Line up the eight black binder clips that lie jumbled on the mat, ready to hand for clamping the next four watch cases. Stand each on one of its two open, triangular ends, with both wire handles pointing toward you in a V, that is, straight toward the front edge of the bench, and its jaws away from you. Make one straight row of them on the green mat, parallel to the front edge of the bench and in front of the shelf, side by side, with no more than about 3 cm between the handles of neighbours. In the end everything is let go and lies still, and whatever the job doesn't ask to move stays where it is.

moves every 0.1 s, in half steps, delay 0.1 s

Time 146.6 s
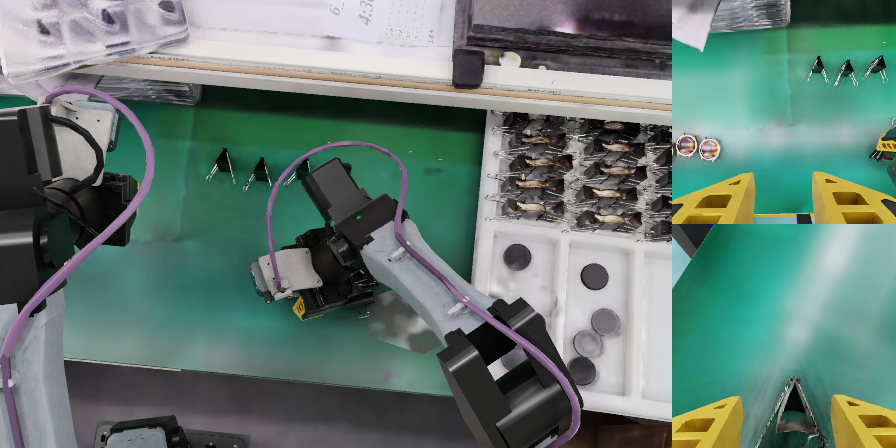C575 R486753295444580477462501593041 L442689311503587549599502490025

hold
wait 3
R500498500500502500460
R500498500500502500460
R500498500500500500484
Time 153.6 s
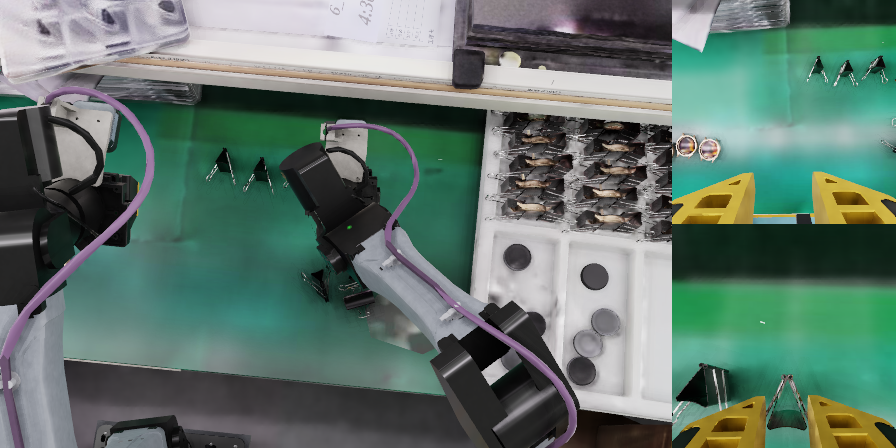C575 R504749338500575566600503497017 L442689311504587549599502490025

R514528496493502495490
R512530499493502495490
R512528499494502497490
R512522499496502496490
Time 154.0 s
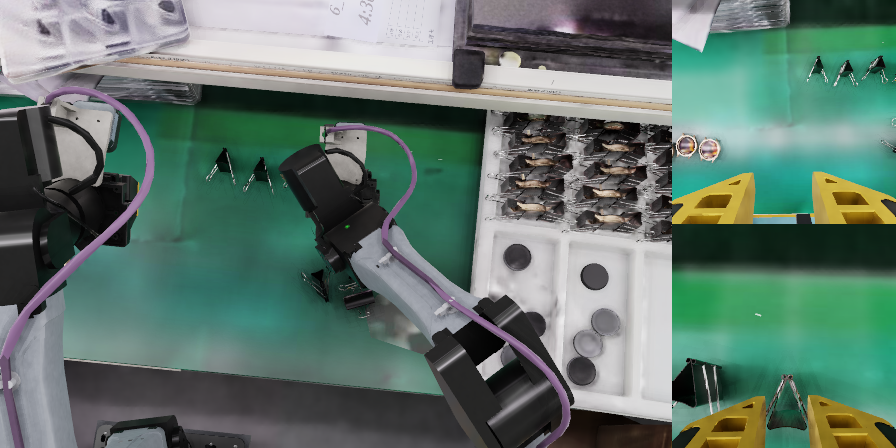C575 R504753338502577564600501496017 L442689311504587549599502490025

R510520499
R510522499496502496490
R510522499496502496490
R512528499493502495490
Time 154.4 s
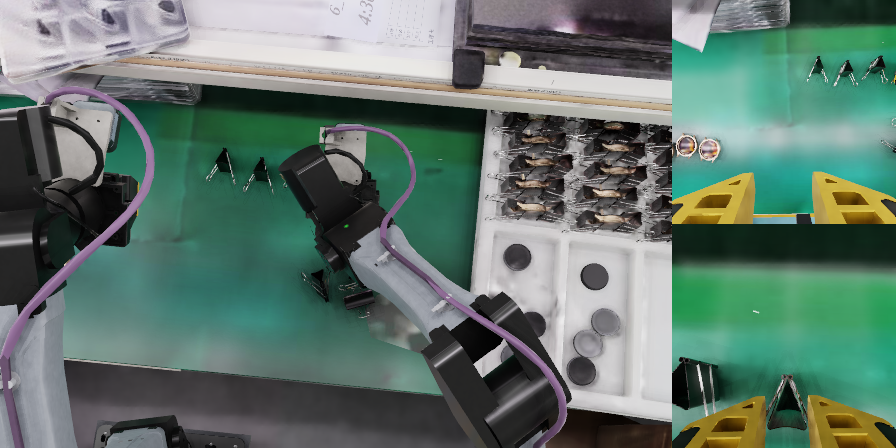C575 R504753338502577564600501496017 L442689311504587549599502490025

R512534497491502495490
R500500500500500500490
R500500500
hold
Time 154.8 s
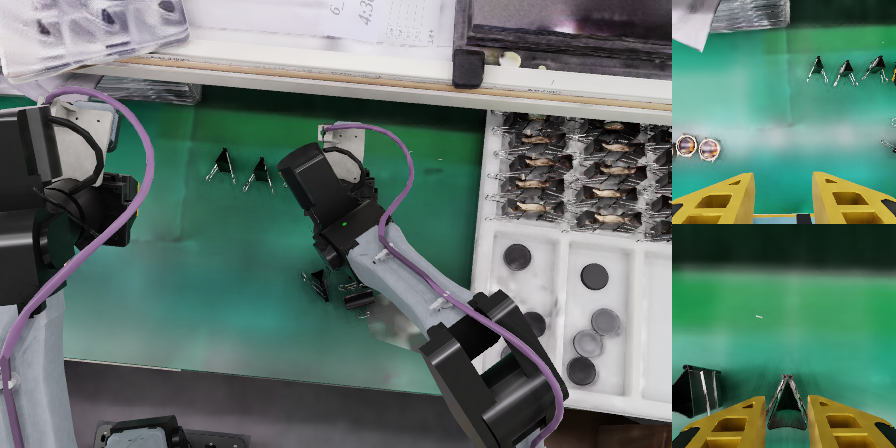C575 R504753339502576564600501496017 L442689311504587549599502490025

hold
R502498496500500500523
R502496496500500500523
R501486488502498502518
R502476482
R501458470507496505500
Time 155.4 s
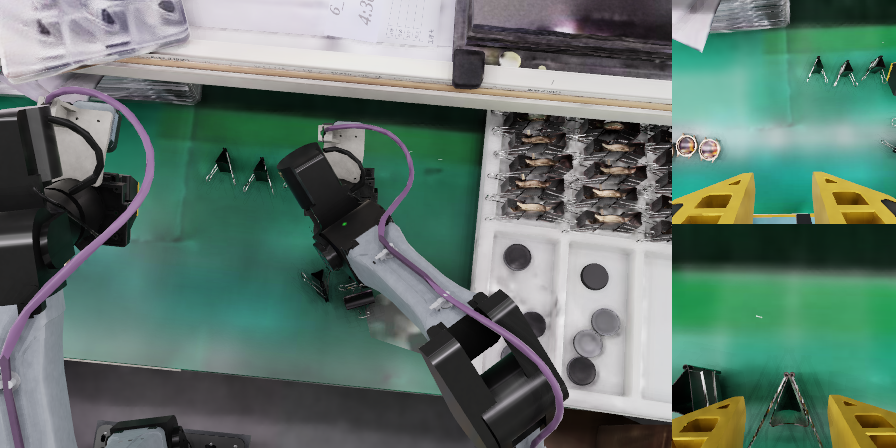C575 R504753339502576564600501496038 L442689311504587549599502490025

R501440458509494507500
R506444433491500507500
R506456413475504507500
R507474401452510506500
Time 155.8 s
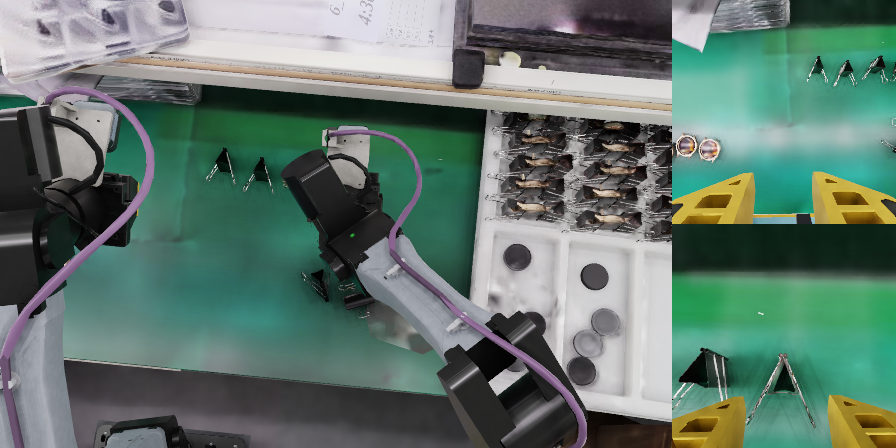C575 R504746333500577564600503497038 L442689311504587549599502490025

R506478399440514507500
R503470401433518510500
R504474393425518509500
R505490391416518508500
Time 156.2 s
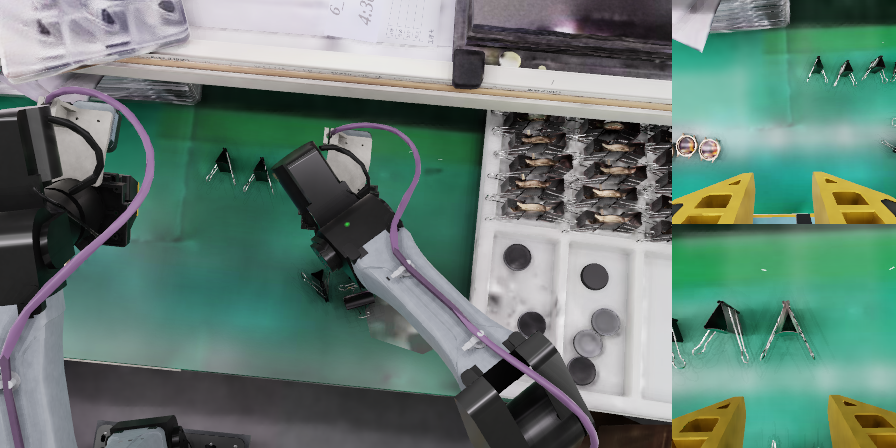C575 R502738325497589545599509489038 L442689311504587549599502490025

R507508388410518504500
R513524402414516502500
R519526419422516501500
R522542445443512497500
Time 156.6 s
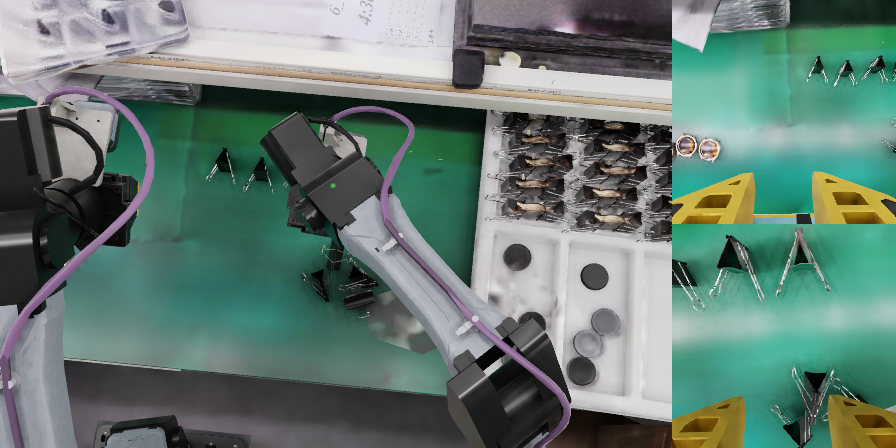C575 R499737318494599515598509481038 L442689311504587549599502490025

R516556466461508492500
R515548470471504491500
R513528474479504494500
R513508476484504498500
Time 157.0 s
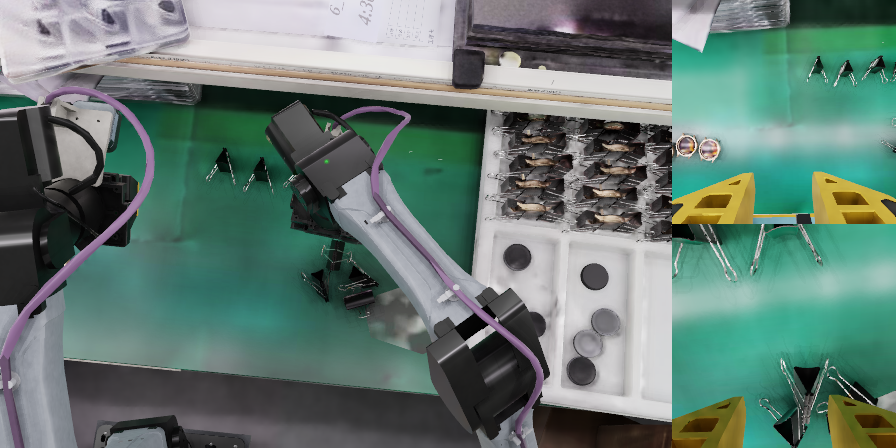C575 R500744316497600504598504479038 L442689311504587549599502490025

R513500476488504497500
R513500476488504497500
R513500476488504497500
R513500476488504497500
R513500476488504497500
R513500476486504498500
R511500477486504498500
R511500475486504498500
R513502474486504498500
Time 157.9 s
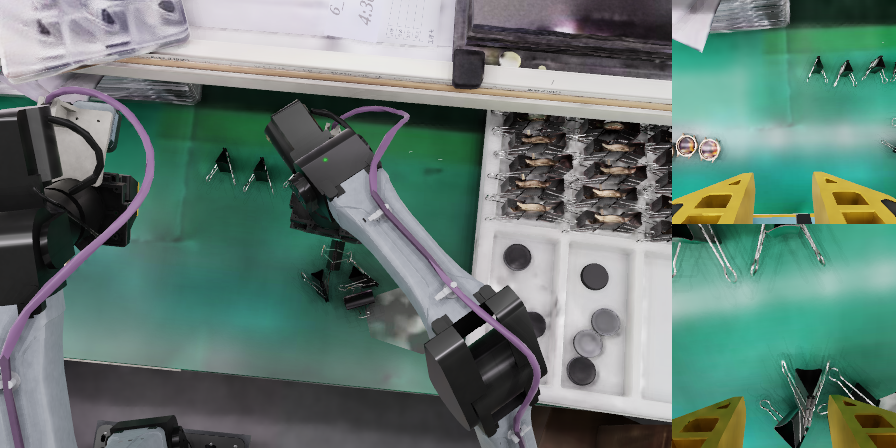C575 R500744317496600505598505479038 L442689311504587549599502490025

R515506472485504496500
R515506472485504496500
R515506472485504496500
R515506472486504498500
R515506472486504498500
R513504474488504497500
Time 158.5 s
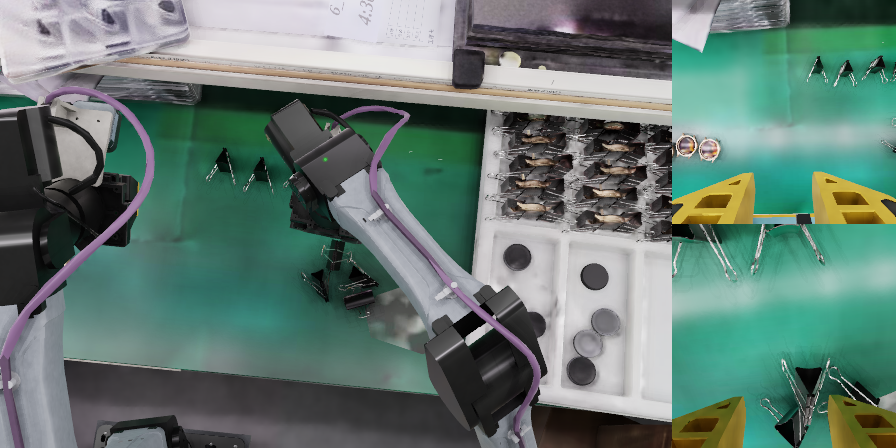C575 R500744316496600504598505479038 L442689311504587549599502490025

R515504476487504495500
R516504478487504495500
R516506478487504495500
R514504480490504497500
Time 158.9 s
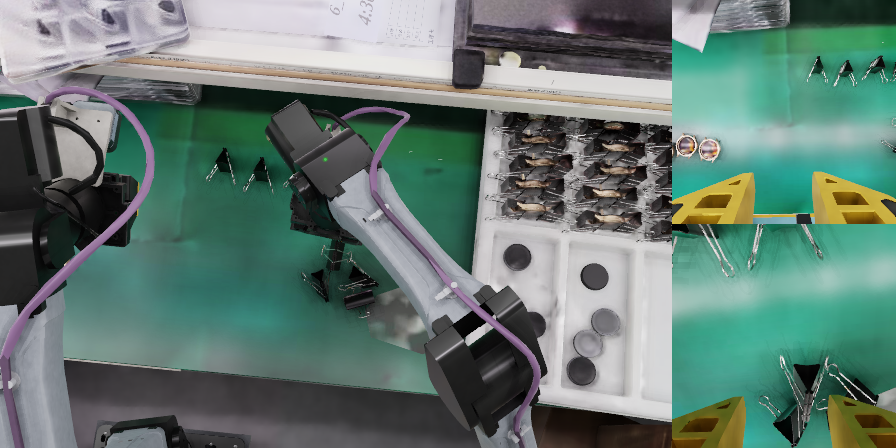C575 R500744316497600503598504479038 L442689311504587549599502490025

R512504482490504497500
R512504482490504497500
R512504482490504497500
R514528480485504494500
R522574477476504487500
R524596477472504483500
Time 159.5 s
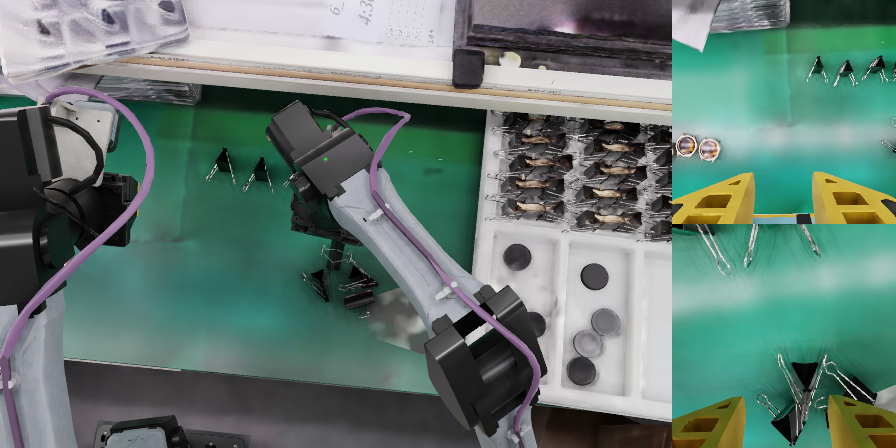C575 R501745315498600501598502478038 L442689311504587549599502490025

R522582477474504485500
R518548480483502490500
R512516482491502495500
R510506485494502497500
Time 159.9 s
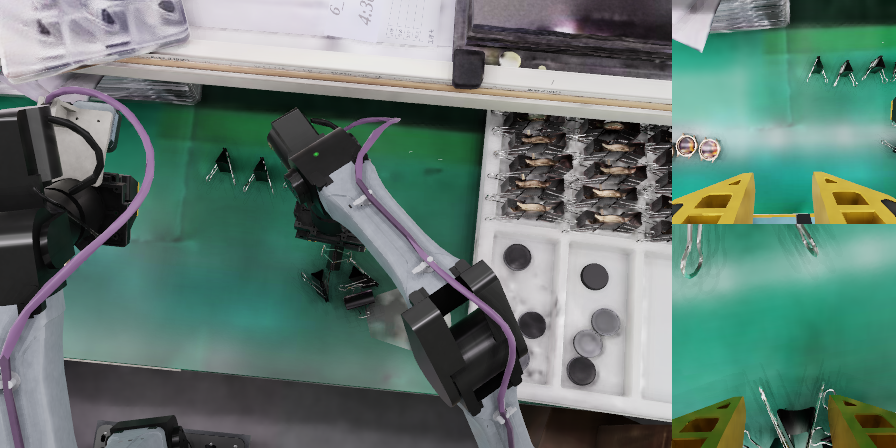C575 R502755315503600493597495477038 L442689311504587549599502490025

R510506483494502497500
R510506483494502497500
R510506483494502497500
R510506483492502499500
R510506483492502499500
R510506483494502497500
R510506483494502497500
R510506483494502497500
R510506483494502497500
R510506483494502497500
R510506483492502497500
R508506483492502499500
R508506483492502499500
R510506483494502497500
R510506483494502497500
R510506483494502497500
R510506483494502497500
R510506483494502497500
R510506483494502497500
R508506483492502497500
R508506483492502499500
R508506483494502499500
R510506485494502497500
R509504487494500497500
R507502489
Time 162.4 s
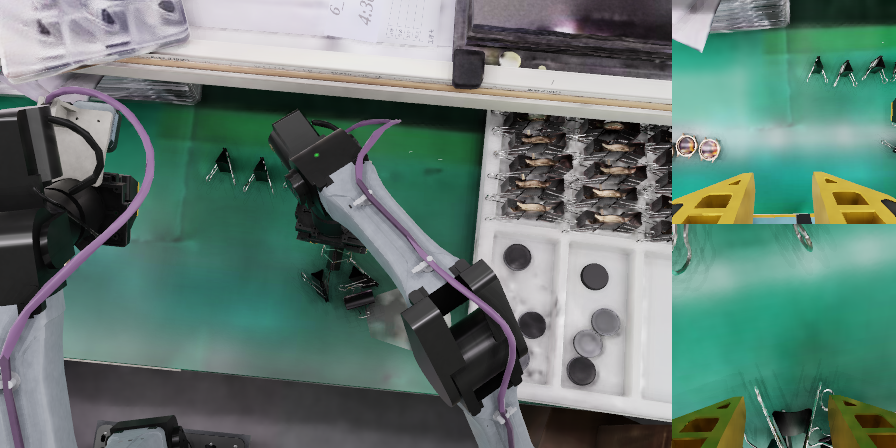C575 R503756314504600492597494477038 L442689311504587549599502489025

R507502489
R507502489
R507502489
R507502489
R507502489
R507502489496500498462
R507502491496500498462
R507502491496500498483
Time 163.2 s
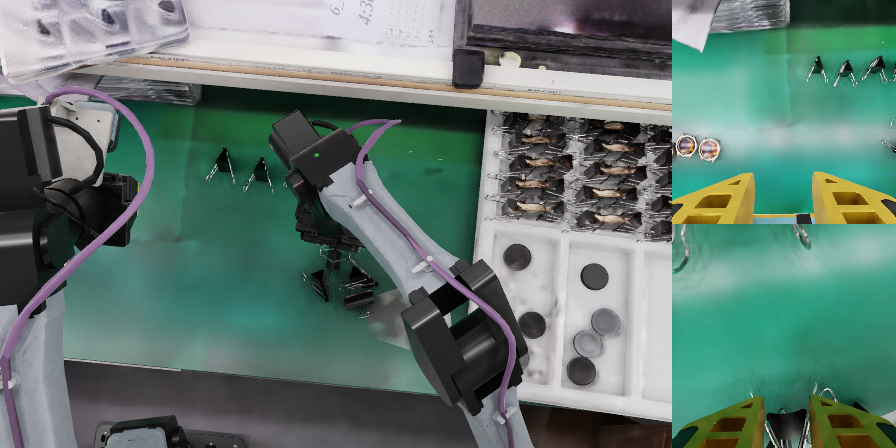C575 R503756314504600491597494477018 L442689311504587549599502489025

R505500491496500498483
R505502491496500498483
R507500491
R507500491
R502480486498500500490
R498460482
R467426490505494505490
R432392502511486511490
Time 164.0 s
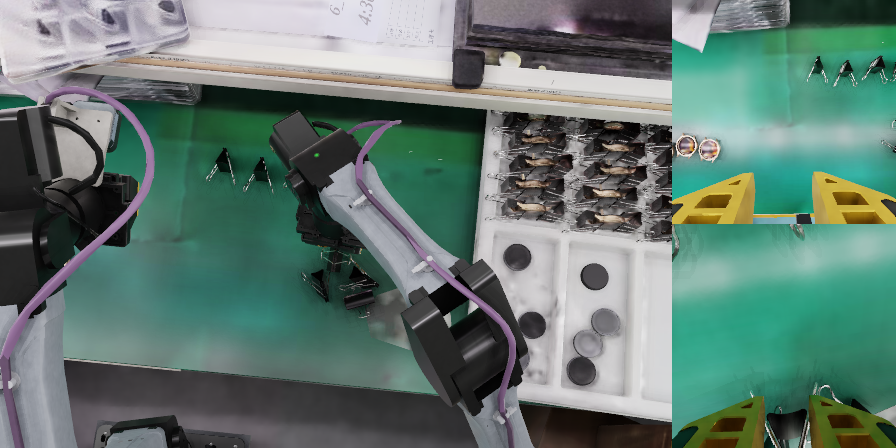C575 R503754313505599489597493477018 L442689311504587549599502489025

R396386524534468530490
R378410526547452541490
R398446504545440541490
R402440503552434546490
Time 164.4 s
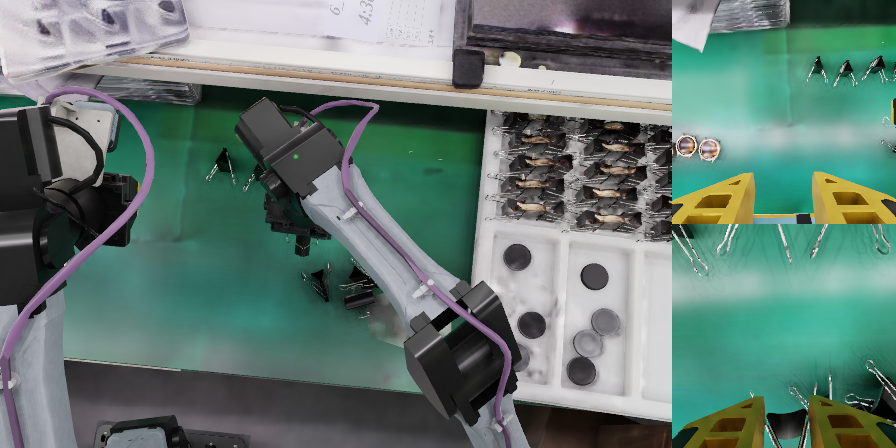C575 R489743315491600504599509494018 L442689311504587549599502489025

R406430503556432550490
R402426501560430551490
R400432502561428553490
R399438500561426553490
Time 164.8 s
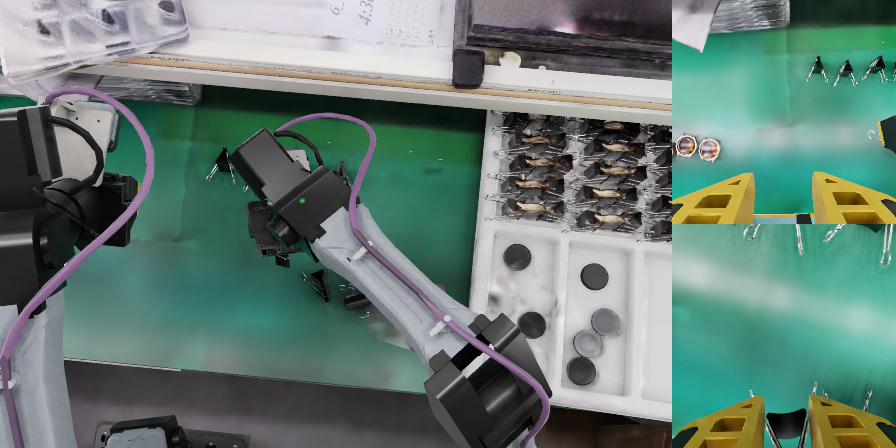C575 R481739311471594516594525526018 L442689311504587549599502489025

R401442499563426553490
R401440499565426555490
R401436497567426557490
R401430495567426557490
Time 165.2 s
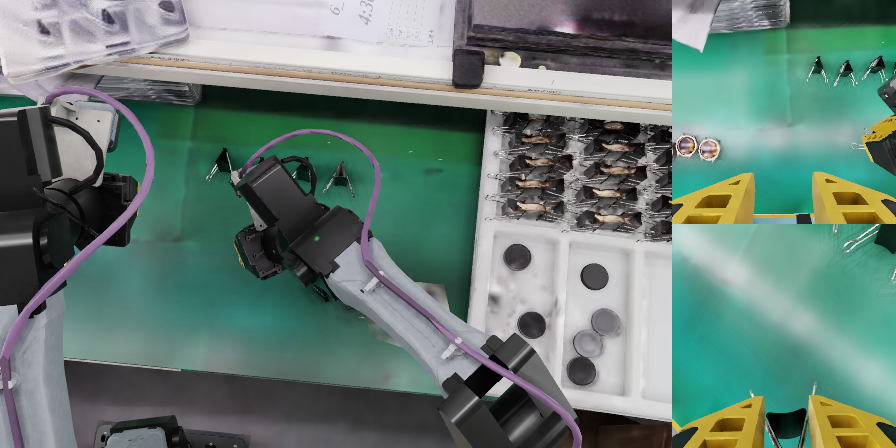C575 R473742308450584519575532557018 L442689311504587549599502489025

R403430493567424559490
R404428489569424558490
R408432487569424560490
R412436484569424560490
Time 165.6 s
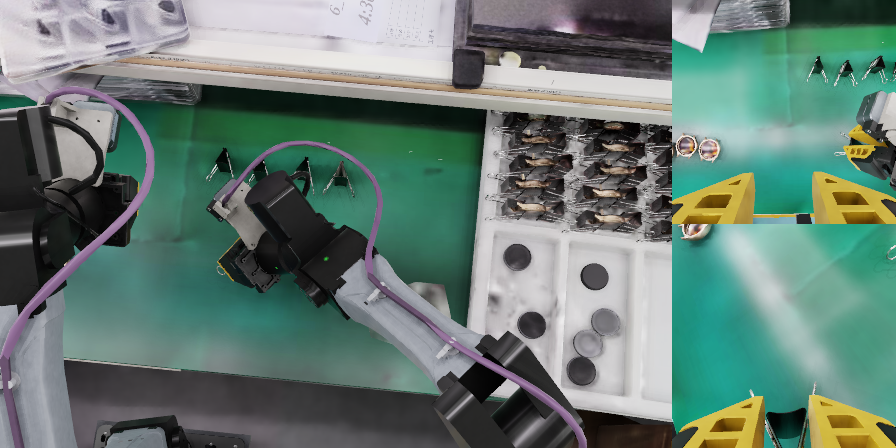C575 R465742306429569515547530583018 L442689311504587549599502489025

R416446484567424559490
R419464479565424555490
R429482476560426551490
R439488475558426550490
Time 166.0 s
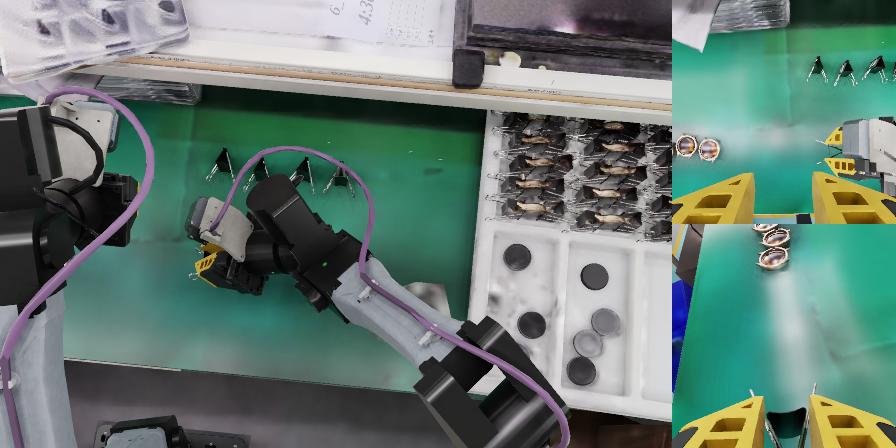C575 R455742303414551502512516598018 L442689311504587549599502489025

R453490477550434547490
R464488484545440543490
R474490501530460533490
R481500508518476520490
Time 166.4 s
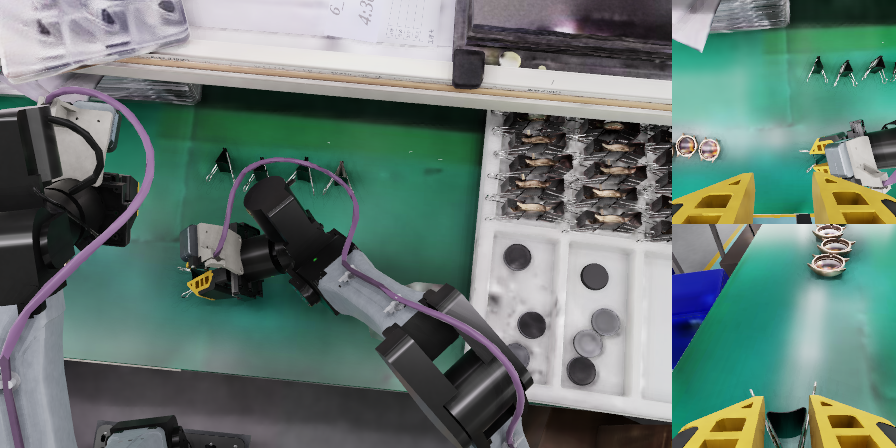C575 R452749299410541484485506599018 L442689311504587549599502489025

R485494508514486515490
R485484508512490515490
R485474506512492515490
R485472508514492515490
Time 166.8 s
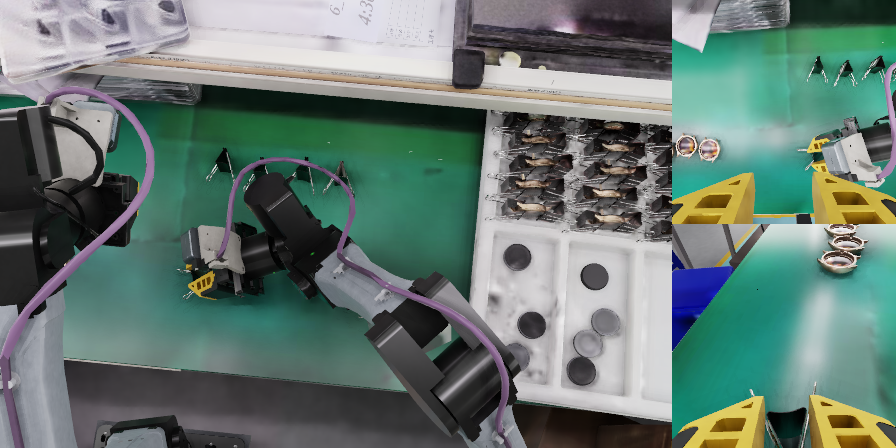C575 R451752300411541481482506598018 L442689311504587549599502489025

R485472508514492515490
R485472508514492515490
R485472508512492515490
R485472508512492515490
R485472508512494515490
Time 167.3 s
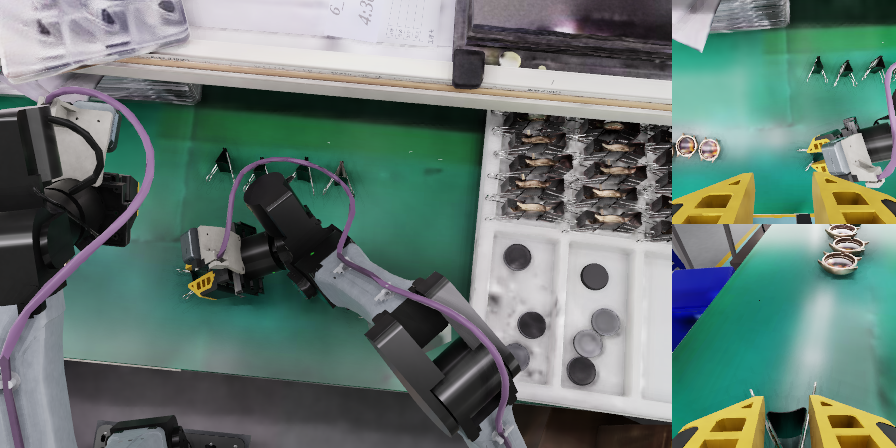C575 R451751300411540481481505598018 L442689311504587549599502489025

R487474508512494515490
R487474508512494515490
R487474508512494515490
R487474508512494515490
R487474508512494515490
R487476508512494513490
R489482509509496509490
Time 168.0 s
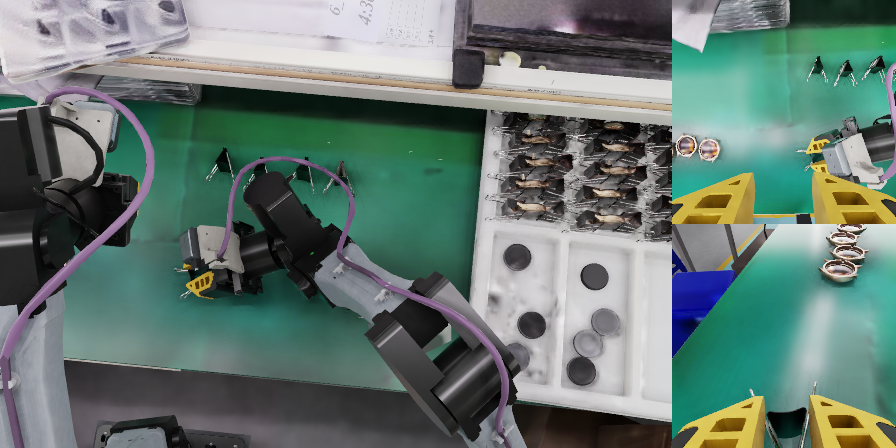C575 R451750300410538480480503598018 L442689311504587549599502489025

R493486507509498507490
R496492504506498503490
R496496504
R498496504
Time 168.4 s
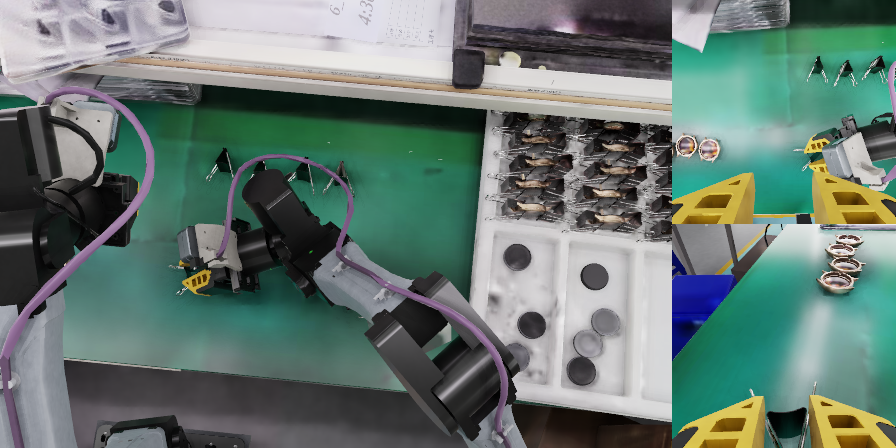C575 R450749300409537480479500598018 L442689311504587549599502489025

R498496504
R498498502
R498498502
R498498502
R498498502
R498502500500500500490
R500506498
R500512496498500498490
R500514496
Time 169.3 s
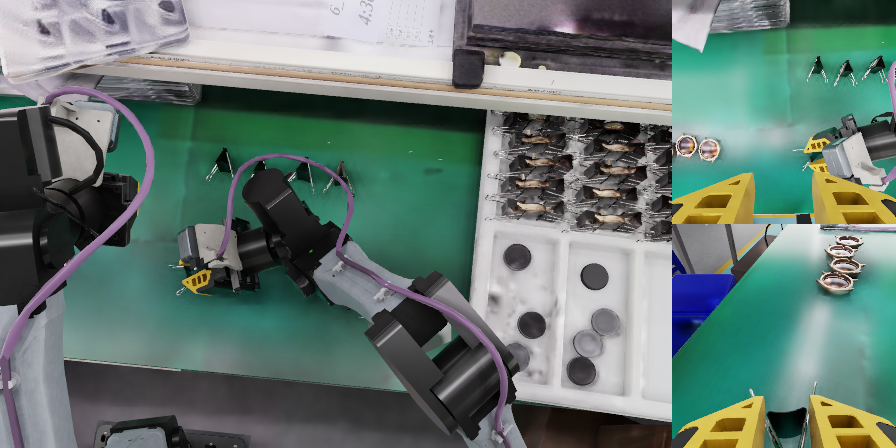C575 R450749300409537480479500598018 L442689311504587549599502489025

R500516496496500496490
R500516498
R498516498
R498516498
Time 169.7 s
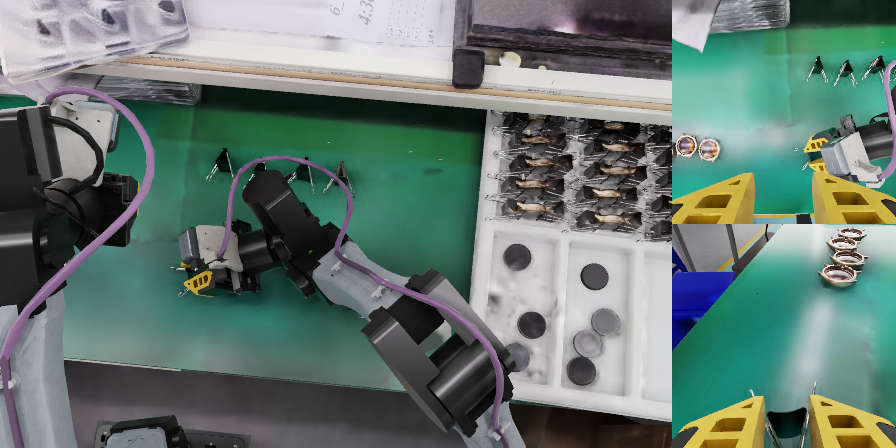C575 R450751300410538480479502598018 L442689311504587549599502489025

R498516498498500498490
R498520498498500496490
R498524498495500495490
R500530498495500495490
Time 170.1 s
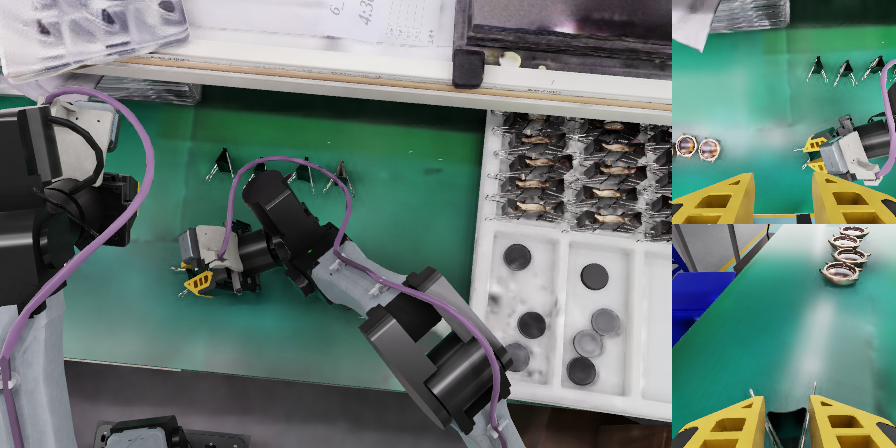C575 R450752300409537479478502597018 L442689311504587549599502489025

R500500500500500500490
R500500500
hold
hold
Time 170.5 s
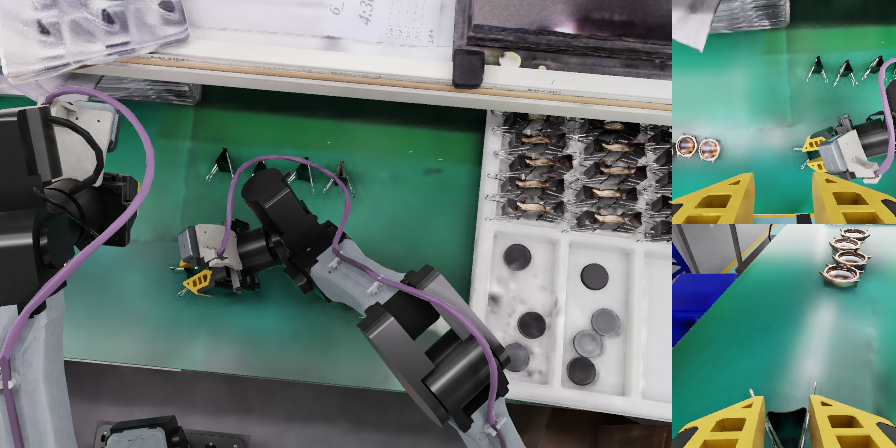C575 R449752300409536478477502597018 L442689311504587549599502489025

R502498500500500500522
R504496502500502500522
R510486503502502502518
R517474504502504502500
R529456505504506504500
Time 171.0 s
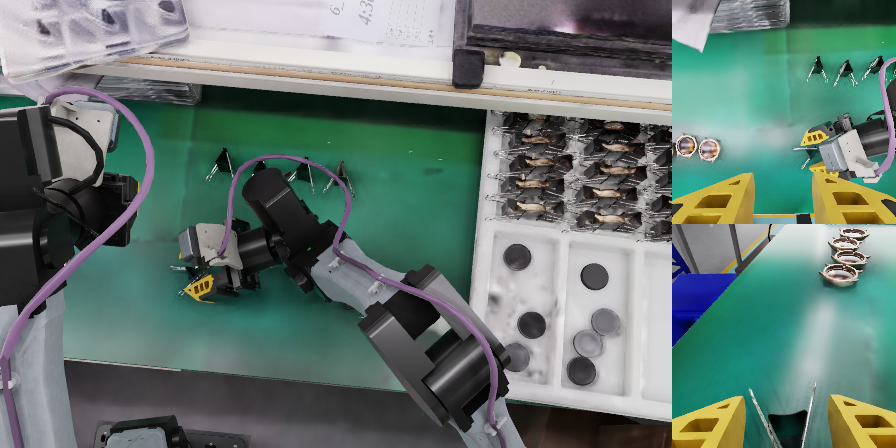C575 R450752301409536479478502597038 L442689311504587549599502489025

R537438504507508505500
R543438507500524498500 L512496515512522499500
R544444513491540491500 L526490529524542497500
R571454506482554480500 L539506528530558497500
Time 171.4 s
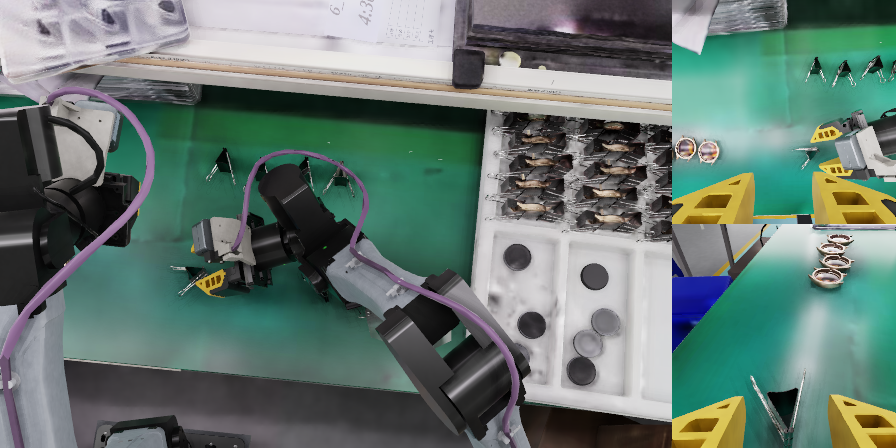C575 R456746302408537485485502599038 L443688312508586551598501482025

R601456502475566473500 L547522521532566496500
R635444500474570471500 L554540510530572495500
R655438500474574469500 L559548509532578494500
R663442495474572469500 L563560507532580494500
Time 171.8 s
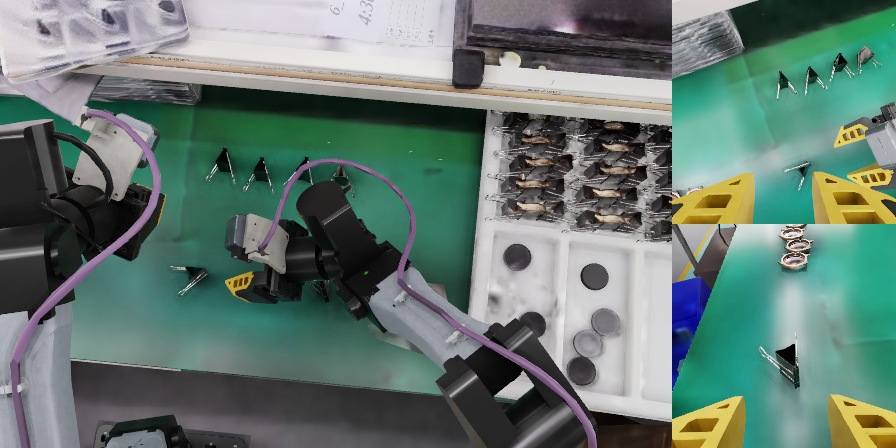C575 R473736302412546508515511598038 L451696313528580552588501452025

R667454485470568469500 L567566504532580494500
R671466478468564467500 L567568502533580492500
R672474472468562467500 L569568502533580492500
R671476466468560467500 L570572500533582490500
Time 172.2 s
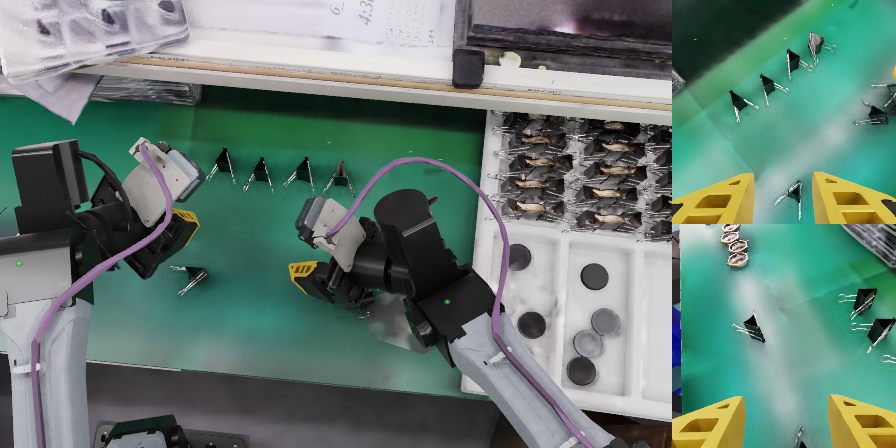C575 R497722303423555531546514588038 L460710312549575545565503424025

R667472462468556469500 L572578498531582488500
R665460465470556471500 L576588493525584487500
R661448467473554473500 L575592487523582487500
R659448463473554473500 L572590478518580486500
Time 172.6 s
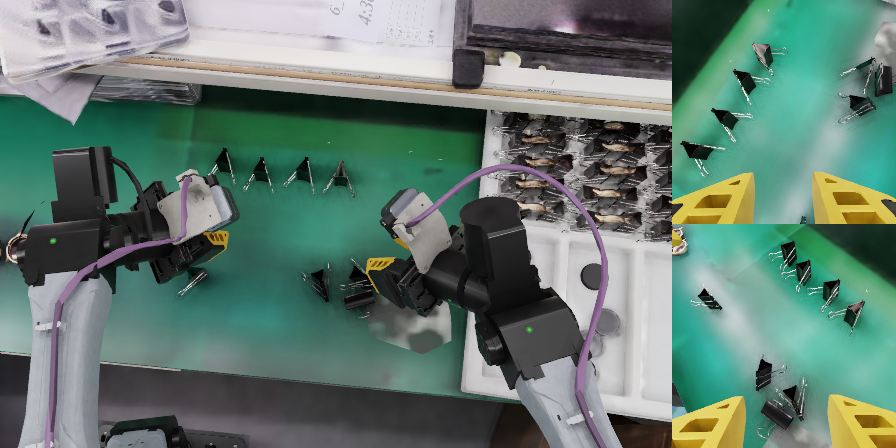C575 R522713302440566545571517569038 L470724311566570528532509406025

R658450457473552473500 L569590466514580484500
R658454453473554473500 L562584461508580483500
R655452452471556473500 L557582455506578483500
R653452452469560473500 L547566458506572483500
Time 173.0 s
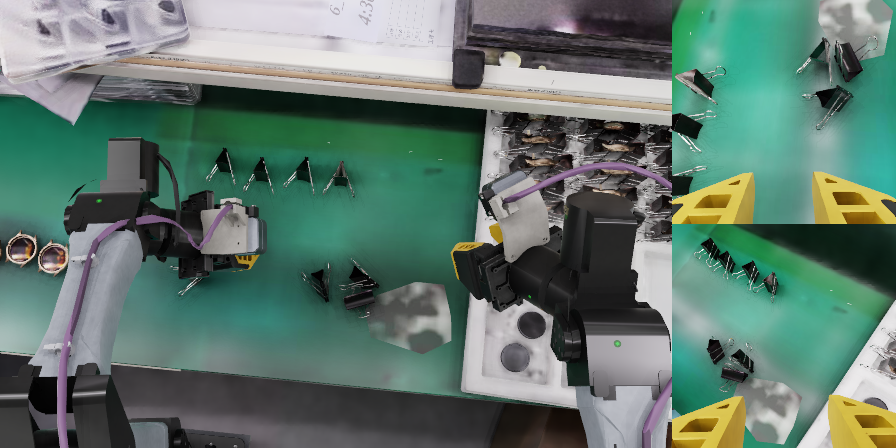C575 R548701301463575555590514542038 L479740308575566503493512401025

R652456456465564476500 L540546465506568483500
R642464457465566476500 L535536476496548484500
R630468459467568478500 L538538478484532488500
R591472469476554481500 L527526471479518490500
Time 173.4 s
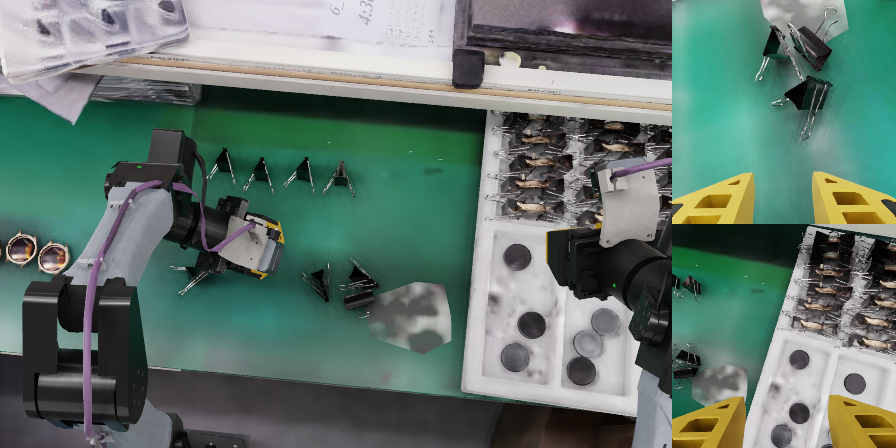C575 R571691301489583555599506510038 L484749307575564485467517407025

R562474483486542484500 L517510472481508492500
R534490484488528487500 L507496477483502492500
R520498482491520491500 L505492477483500492500
R512504479491514495500 L506492479483500494500
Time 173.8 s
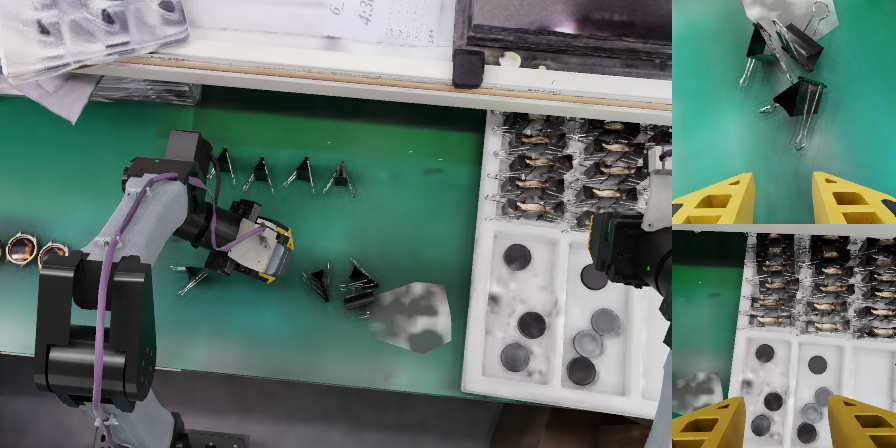C575 R578687301501585553600501496038 L486751306574564481463515408025

R508502479493510495500 L505492477483500494500
R504502481496508496500 L505492477483500494500
R504500481496508496500 L505492477483500494500
R504500483496508496500 L505492477483500494500
R504500483496508496500 L505492477483500494500
R504500483496508496500 L505492477483500494500
R504500483496508496500 L505492477483500494500
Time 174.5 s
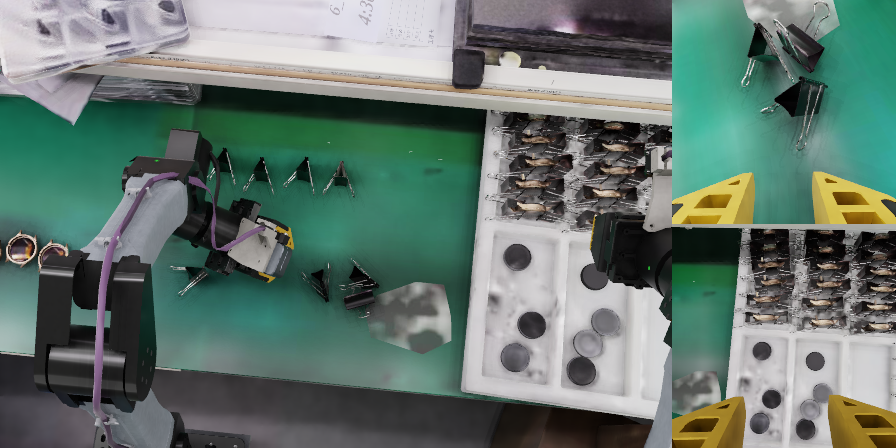C575 R578687301502585552600501495038 L486751306575564481463515408025

R504500483496508496500 L506494479483500494500
R502500484496506496500 L504498481485500496500
R501498488 L502500486490500497500
R499496490 L501500490494500499500
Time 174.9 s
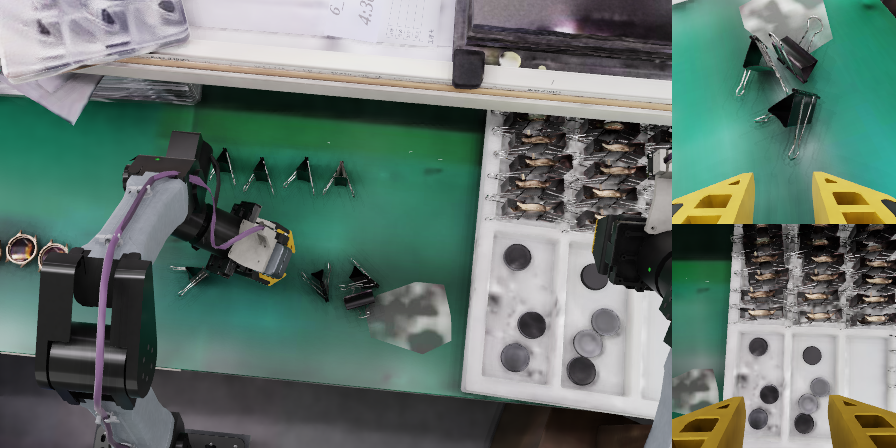C575 R579688299504587550600500491038 L487750305576561478463512408025

R497494494 L501500492
R497494494 L501500492
R498494496 L501500492
R498496496 L499500492
R498496496 L501500492
R498496496 L499500492
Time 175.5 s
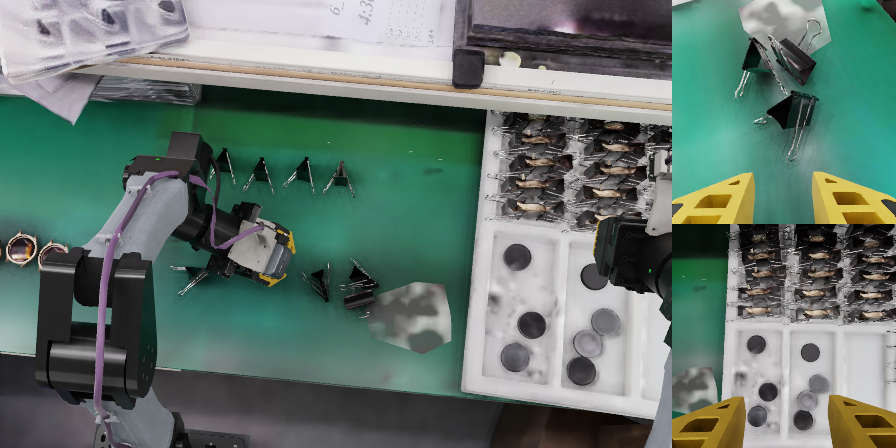C575 R579688299505587550600500491038 L487750305576561478463512408025

R498496496 L499502494
R498496496 L499502494
R498496496 L499502494
R498496496 L499502494
R498496496 L499502494
R498496496 L499502494
L499502494
L499502494
